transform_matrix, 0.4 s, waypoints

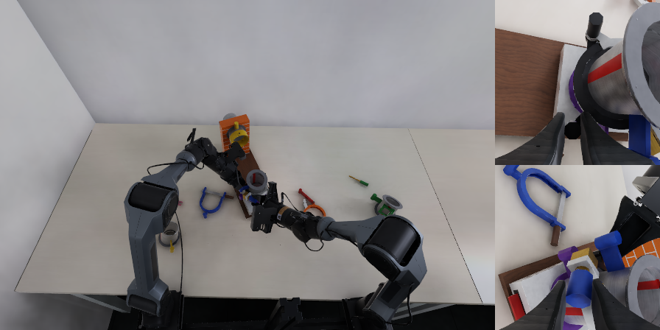R 309 27 105, 61 60 -51, 69 -9 72, 20. L 391 80 95, 3 -52 -85, -86 -44 24, 12. Camera -117 41 929, 57 2 -82, 3 -100 0
right matrix: -0.389 0.688 0.612 0.309 0.794 -0.086 0.602 0.027 0.467 0.720 -0.513 0.105; gripper: 0.020
left matrix: 0.502 -0.864 0.033 0.391 -0.728 -0.442 -0.524 0.080 0.468 0.239 -0.851 0.095; gripper: 0.012

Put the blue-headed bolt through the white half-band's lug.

right matrix: -0.389 0.688 0.612 0.309 0.794 -0.087 0.602 0.028 0.468 0.720 -0.513 0.105; gripper: 0.044
left matrix: 0.504 -0.863 0.021 0.390 -0.727 -0.437 -0.529 0.079 0.466 0.252 -0.848 0.095; gripper: 0.000
